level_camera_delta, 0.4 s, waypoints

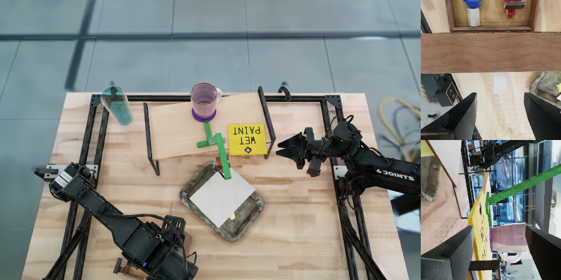R 209 890 386, -100 7 1, -6 -99 9, 44. L -101 866 67, 17 99 -3, 23 0 97, 39. Camera 1072, -1 91 43, 100 1 0

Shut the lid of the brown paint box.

R496506503504498501499 L500500500
